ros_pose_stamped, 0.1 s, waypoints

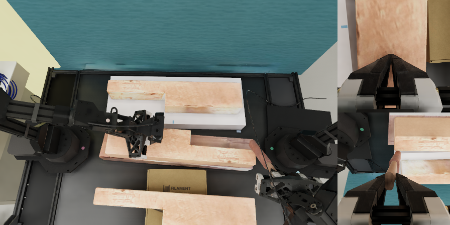R -112 -265 268, 49 -2 -87, 5 100 0, 11. L 0 86 160, -3 -49 -87, -100 5 1, 0. Camera -182 29 915, 35 1 -94, 2 -100 0
right_pose: {position: {x: -0.1119, y: -0.2650, z: 0.2681}, orientation: {x: 0.024, y: 0.967, z: -0.006, w: 0.252}}
right_gripper: {position: 0.0108}
left_pose: {position: {x: -0.0001, y: 0.0864, z: 0.1604}, orientation: {x: 0.666, y: -0.701, z: 0.173, w: 0.186}}
left_gripper: {position: 0.0000}

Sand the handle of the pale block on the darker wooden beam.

right_pose: {position: {x: -0.1111, y: -0.2270, z: 0.2699}, orientation: {x: 0.029, y: 0.964, z: -0.005, w: 0.265}}
right_gripper: {position: 0.0000}
left_pose: {position: {x: -0.0003, y: 0.0927, z: 0.1505}, orientation: {x: 0.669, y: -0.705, z: 0.161, w: 0.170}}
